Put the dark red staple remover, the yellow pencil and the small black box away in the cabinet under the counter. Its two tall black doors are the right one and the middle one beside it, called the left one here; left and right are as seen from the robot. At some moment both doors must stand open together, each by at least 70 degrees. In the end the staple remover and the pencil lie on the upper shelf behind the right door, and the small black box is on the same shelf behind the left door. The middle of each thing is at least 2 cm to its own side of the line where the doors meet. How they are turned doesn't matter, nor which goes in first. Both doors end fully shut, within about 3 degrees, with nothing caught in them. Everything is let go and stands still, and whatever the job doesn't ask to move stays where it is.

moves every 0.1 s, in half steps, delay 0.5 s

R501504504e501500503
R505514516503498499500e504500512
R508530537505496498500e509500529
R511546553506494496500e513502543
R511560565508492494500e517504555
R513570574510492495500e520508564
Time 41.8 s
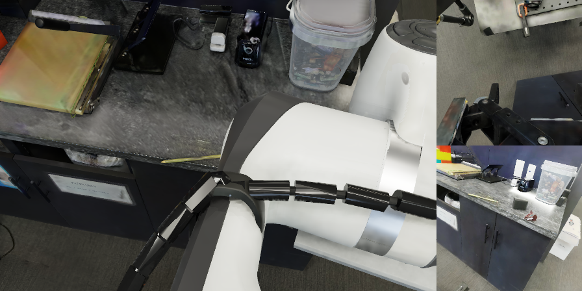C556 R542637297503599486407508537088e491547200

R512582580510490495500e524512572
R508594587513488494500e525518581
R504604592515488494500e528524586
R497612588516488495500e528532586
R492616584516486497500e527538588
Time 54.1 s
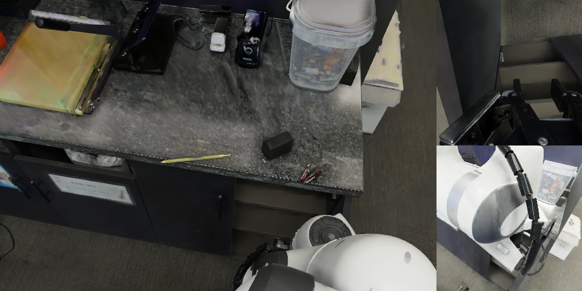C556 R544735328505598520404500528045e521581256

R441510535505502498500
R446510539508500496500
R449512537508500496500
R450516542510502497500
R452516547512502496500
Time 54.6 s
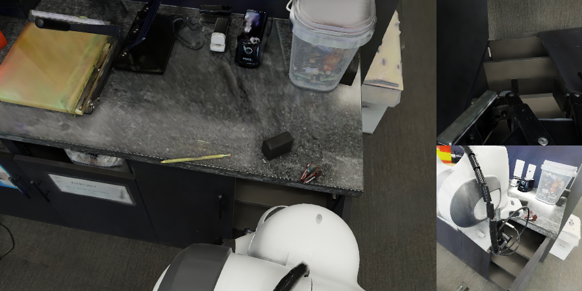C556 R527737336506597523404500529045e509584263

R456516548512502496500
R458520549512502496500
R460520554515500494500
R464520555515500494500
R466526556516502495500
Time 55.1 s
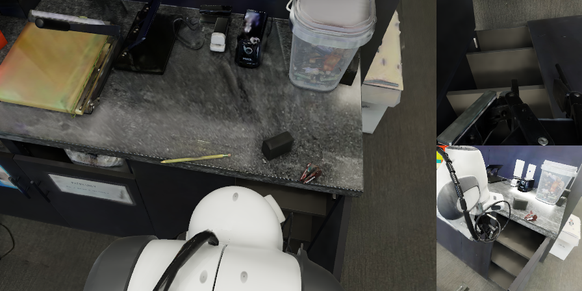C556 R514740346509595530404500529045e496589269

R472524558516502495500
R477522554515500494500
R487514531508500496500
R498510529507502498500
R505510529507502498500
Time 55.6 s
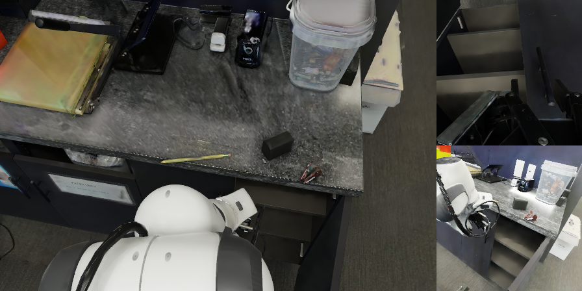C556 R502745359512590542404500529045e483600275

R503514528507500498500
R501514522
R506508519504500499500
R506506519
R506510515503500499500
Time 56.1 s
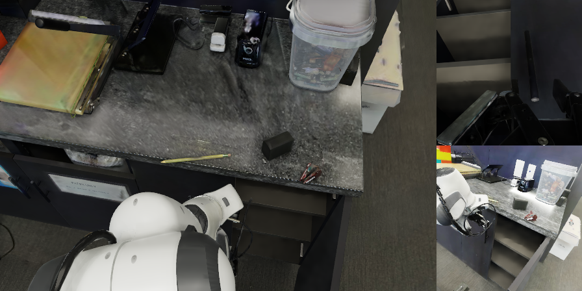C556 R499750369515586550404500529045e477611277

R504508514503500499500
R504506514504502499500
R504506514
R501504509
R502500505501500498460
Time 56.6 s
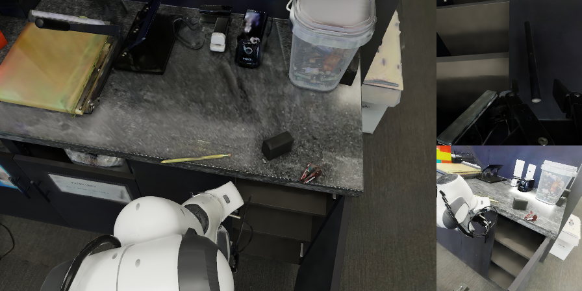C556 R500753373515584552404500529045e477617278

R501498503501500498460
R500500500501500498460
R500502500500500500468
R502500501500500500478
R501498503502500501488
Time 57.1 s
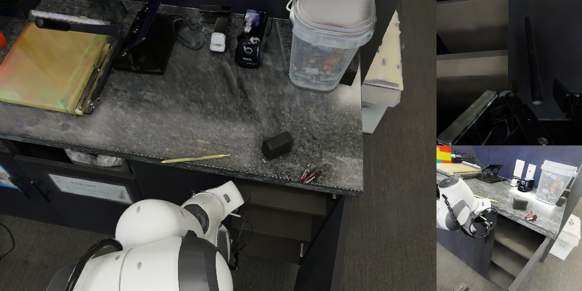C556 R501754375516583553404500529042e476620279

R501498503502500501488
R501498503502500501488
hold
hold
hold
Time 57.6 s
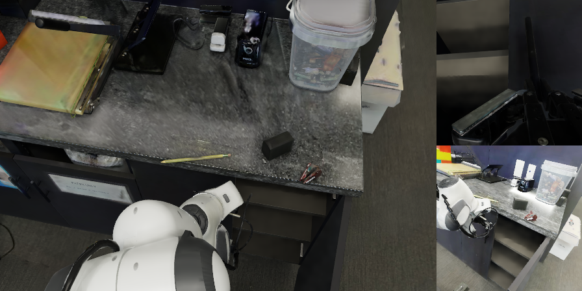C556 R501754375517583553404500529013e476620279

R498498489495504502490
R493498477488508504490
R484498454477514507490
R478498440471516509490
R470498433473518510490
R468498434480518510490
R463498434485518507490
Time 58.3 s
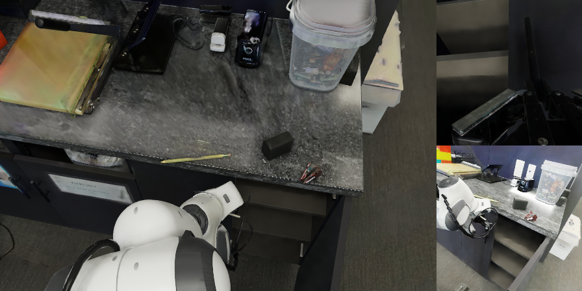C556 R500754374516585550405499532013e475618278

R457498434487520506490
R458498439488518504490
R453498441493518502490
R449498444496518501490
R449498446497516501490
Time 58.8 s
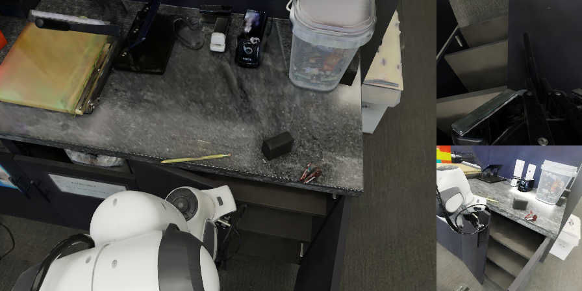C556 R493755359515594529412499548013e470607275

R445498449497516501490
R446498454497518501490
R455498463498514499490
R461498472499510497490
R481498487500504500523
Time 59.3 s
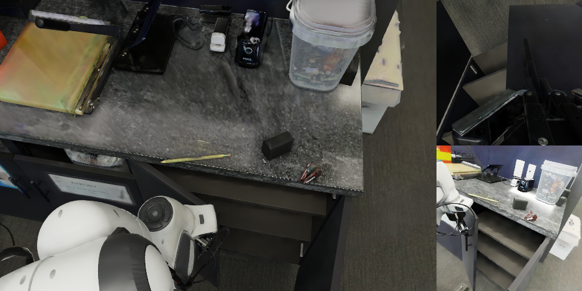C556 R482755345517596521422500563013e459603270

R495498496500500500523
R502498501500498500522
R499500496498500499512
R491476495497498503500
R489452494496496505500
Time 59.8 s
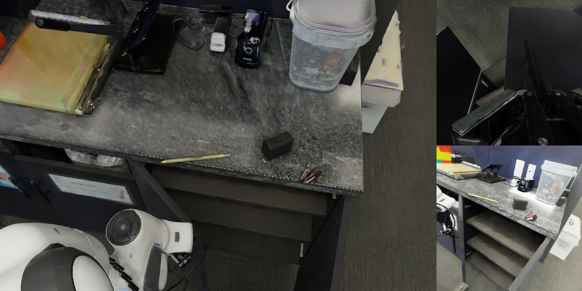C556 R472754337520596519430500572017e449601265

R492414493494492506500
R495398490492490506500
R501390492492488506500
R505392491492488504500
R522418503493488502465
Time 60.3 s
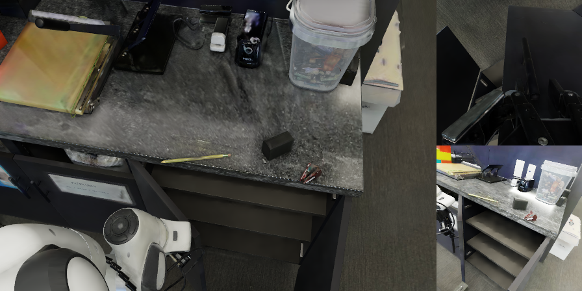C556 R471750338518597518429499571034e450596262

R533442516496486501465
R546478533497484501469
R555496538497484501479
R551504541497486501489
R544516538500486500500
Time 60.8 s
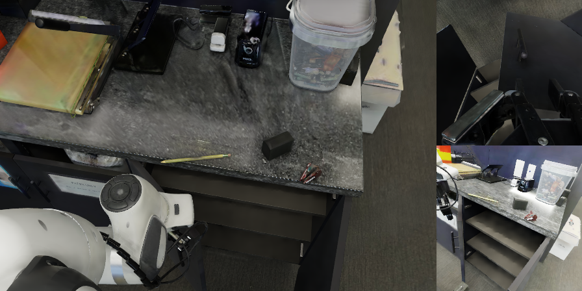C556 R472722338511598514422500563031e459577255

R533530534500484500500
R519554519500484500500
R506566508500484500500
R486554493500488500500
R479536488500492500500
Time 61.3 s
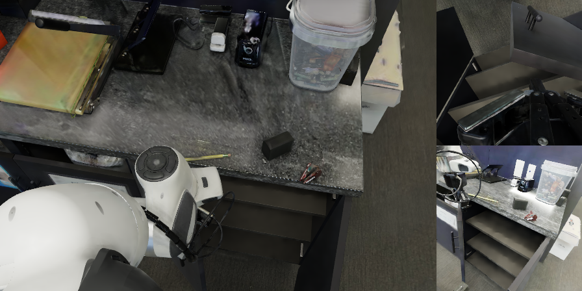C556 R486719348509598515415500552000e468576258

R472512484499492502500
R473504480500494500500
R466500476500494500500
R459500473500494500500
R443500470500492500500
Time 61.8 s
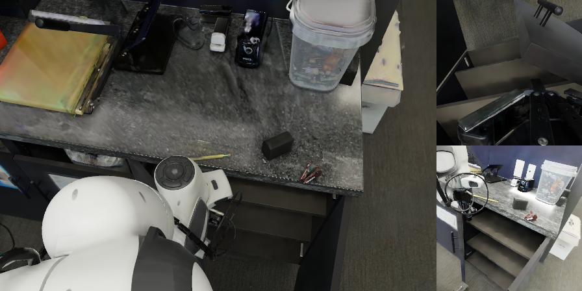C556 R487732350508598515409501542000e471583265

R436500470500490500500
R433500468500490500500
R431500472500490500500
R432500477500490500500
R433500481500490500500
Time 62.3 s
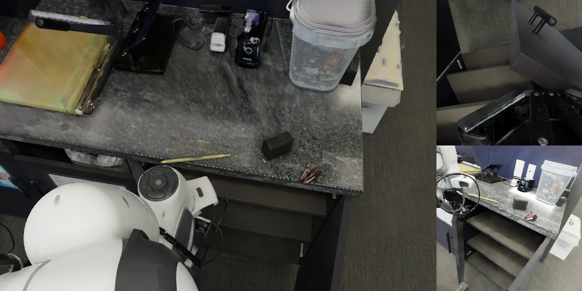C556 R477733345506598516407500536000e468582263

R431498485500492500500
R438500489500492500500
R448500493498494499500
R459502496498496499500
R482502498
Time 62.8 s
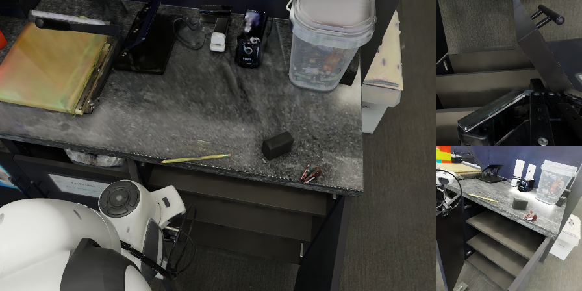C556 R457733338504598517403500526000e460581259

R484502499500498500500
R482502498
R475502498500496500500
R478504497
R484504497
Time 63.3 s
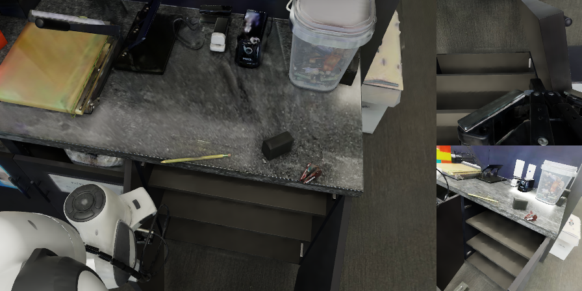C556 R446732337503599517402500522000e455581257

R488504498499498497500
R486502497
R484502497
R491502497
hold
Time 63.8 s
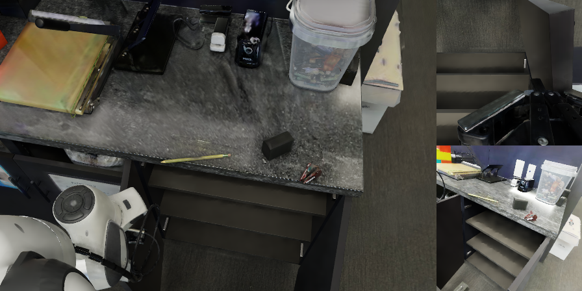C556 R442733337503598517402500519000e453582256

hold
hold
hold
hold
hold
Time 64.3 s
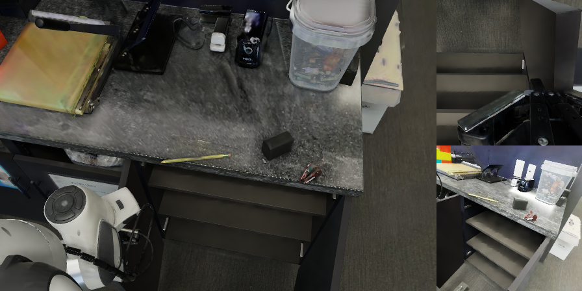C556 R440733337504598517402500519000e451582255

hold
R513482498
R529462495
R534450499502506501536
R528452503502512501536
R514466520504522499532
R505470527505528498523
R502468537508532496514
R505468540508536496500
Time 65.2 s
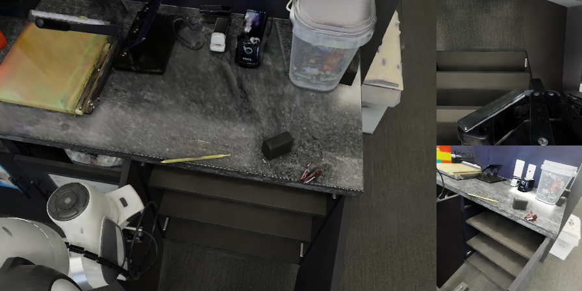C556 R444726337504598518402500521003e452579253

R507468542508536494500
R505468540506536496500
R505468540506536494500
R509470541506536494500
R512474544508536490500
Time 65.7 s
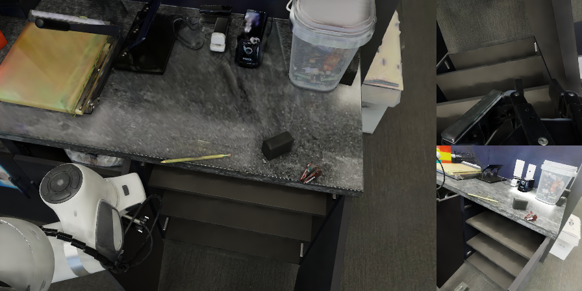C556 R447716347512597522413500550036e447577248

R512478544508534490500
R514484545509534486500
R516488546509534486500
R518492546508532482500
R520496547507530481500
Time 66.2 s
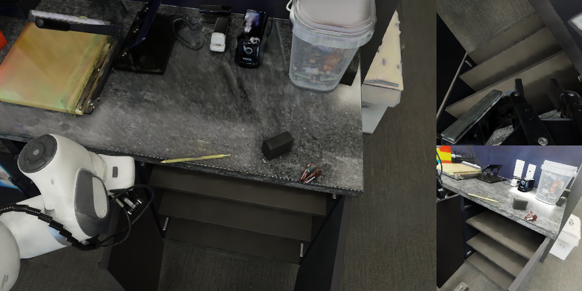C556 R449709357524595522432500574036e439583245

R522496548507532479500
R520498547506530483500
R512498532502518488500
R510498525501514492500
R512496521503516492500
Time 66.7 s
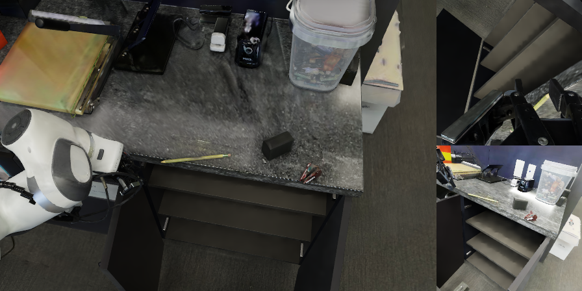C556 R453705368544588520458500591036e432596248

R511500523501516490500
R511504523501512492500
R506502513499506496500
R503498510499506497500
R506498508499508496500
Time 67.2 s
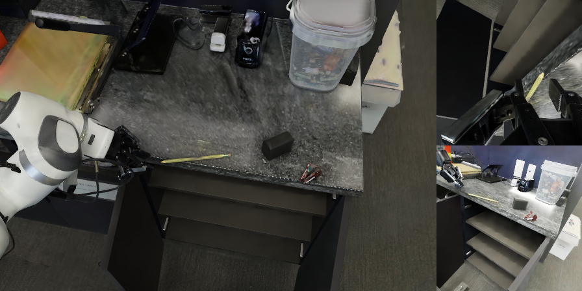C556 R456704376557581514477500597036e432610255

R507502515499510496500
R509504516501510496500
R508502513501508496500
R502500505
hold
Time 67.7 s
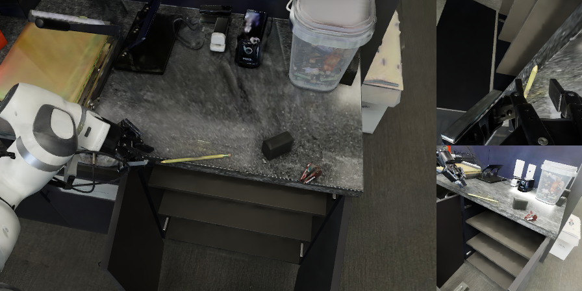C556 R458703380563577510484500599036e436618260

hold
R504502499
R504502499
hold
hold
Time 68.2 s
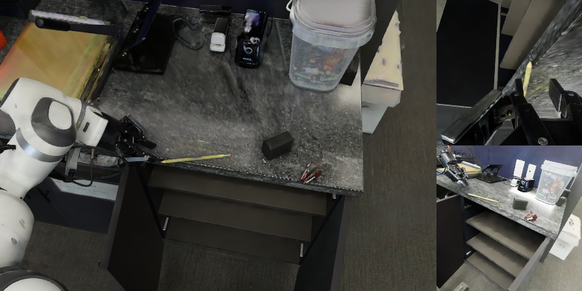C556 R459704382566575507490499599036e440624264

hold
hold
hold
hold
hold
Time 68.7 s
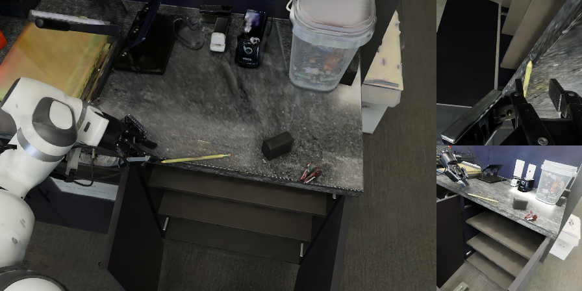C556 R459704382566575507490500599036e440624264

R515514501499500497500
R527526503
R526522505499498496500
R517516506
R510512501501500496500
R515516501
R514516503
R509510503
R508508503
R509512503
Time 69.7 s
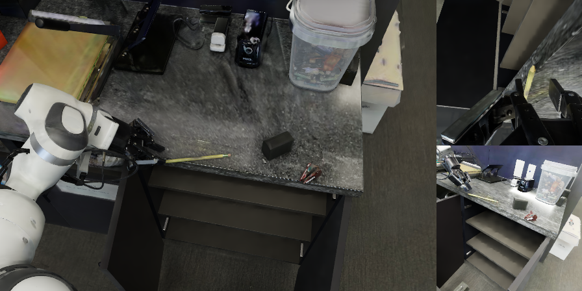C556 R464709383567574506489501599036e441626265

R509514503
R506510502
hold
hold
R502500501501500498464
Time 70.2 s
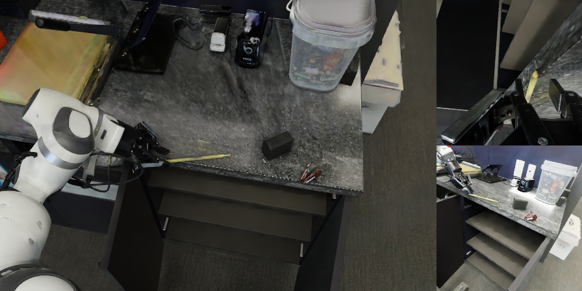C556 R467713383567573507489501599036e442627265

R502500501501500498464
R500500500501500498468
R499500502501500498477
R500500500500500500487
R502500501500500500493e503494503
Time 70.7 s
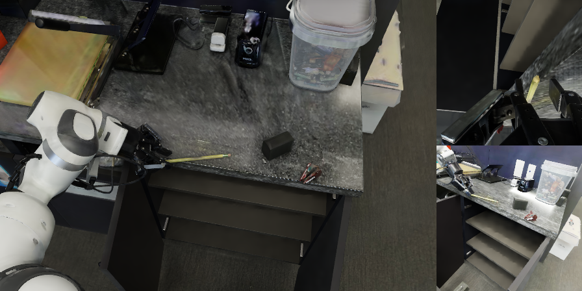C556 R468714383568573507489501599032e442628266

R502500501500500500493
R500500500500500500493
hold
hold
hold
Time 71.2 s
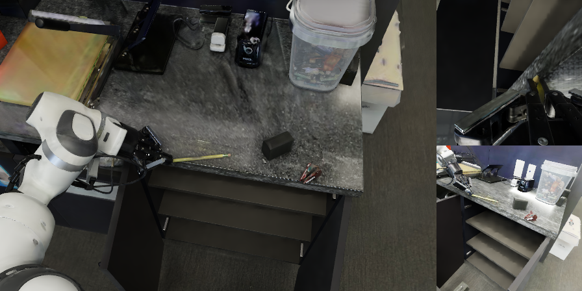C556 R468714383568573507489500599007e442628266

hold
hold
R501478496
R502456494
R509454474499496502493
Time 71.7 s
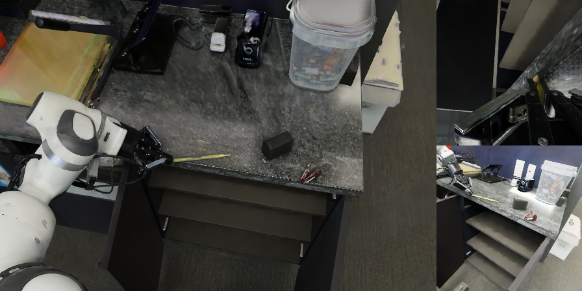C556 R468713383568573507489500599007e441625265

R518470455499490504493
R528492436501488504493
R528496431501488504493
R527496433499488504493
R528496436499486504493
R529496434501486504493
R529494434501488504493
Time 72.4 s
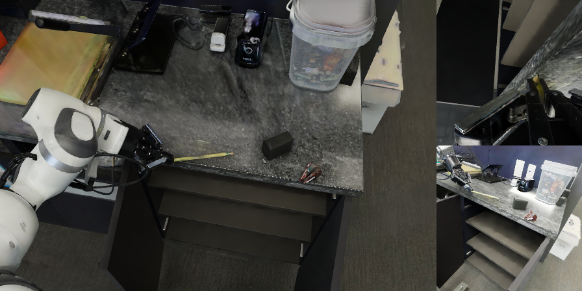C556 R471706376566575510484500599007e435614258

R527492433499488504493
R527494435499486504493
R528494436500486506493
R531498435500488506493
R530498436498486506493
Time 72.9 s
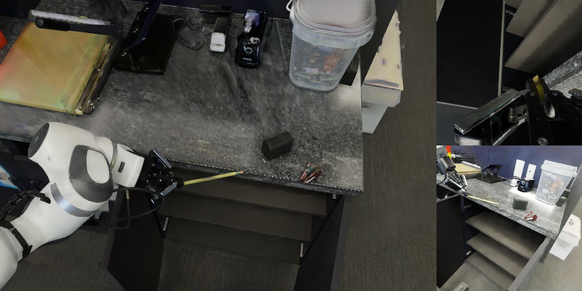C556 R478706357561578517472501596007e429597244

R530500438499486504493
R535516448498482506493
R539532461497478508493
R544540471497480509493
R541548485494480511493
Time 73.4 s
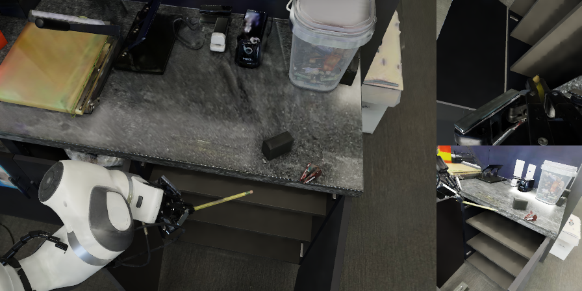C556 R485706340554581522461501592007e430585237

R535554497494478511493
R537560504494480511493
R540560501495480509493
R535560502495478509493
R535560502495478509493
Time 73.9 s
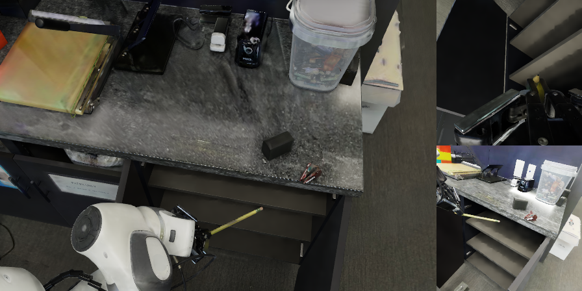C556 R494714331545585528446501584007e438581241

R540560505496480507493
R540558512494480506493
R536558512494482504493
R538554524499484504493
R541550535502484501493
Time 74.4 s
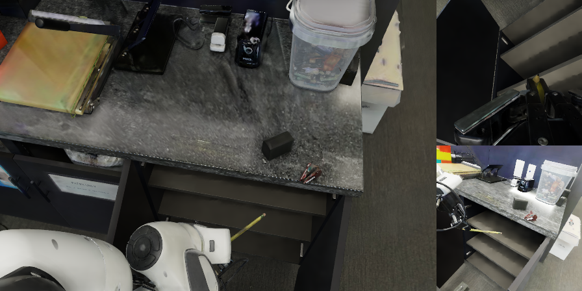C556 R504730330532590530431501572007e454585258

R538550538500486500493
R537544547503490497493
R537536553506492496493
R534536554508492494493
R534534554508494494493
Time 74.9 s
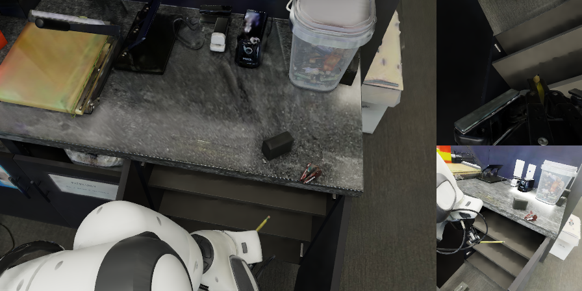C556 R514744334524592532420500560007e469596271

R539530558508494494493
R537530557508494494493
R537532557508494494493
R537534557508494494493
R537532559508494494493
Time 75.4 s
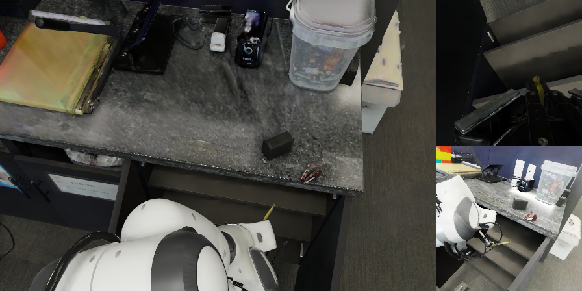C556 R523754346524589538416500554007e477610277

R534530560510494495493
R535532559508494494493
R532532560508494494493
R528530558508496494493
R522528558508498494493
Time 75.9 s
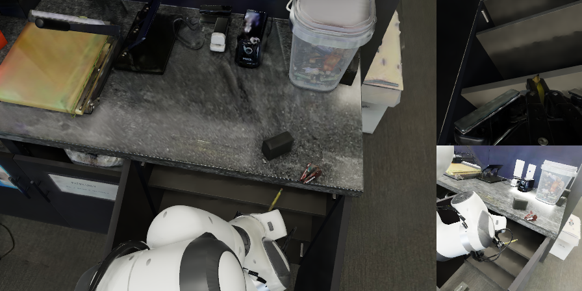C556 R531762361526585546413500549007e483626280

R515528554506498496493
R511524548505498498493e532550488
R514516539
R511514529503498497493
R506512525
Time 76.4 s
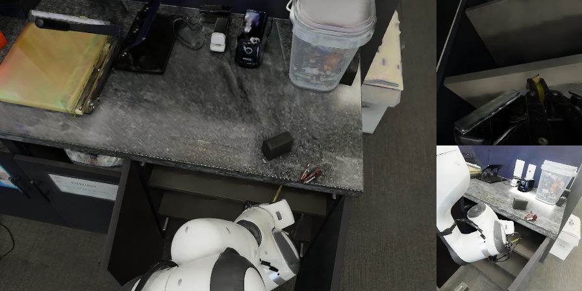C556 R539771376527580553411500545007e491643278

R504510520
R507508517503500499493
R507506515
R504510512
R504508514
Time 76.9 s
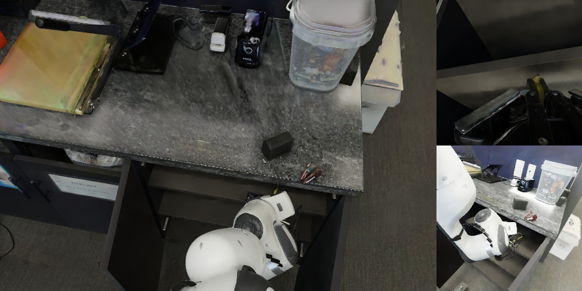C556 R540774384528578556410500544007e497653276

R504504514503500499493
R504504508
R502504501
hold
hold
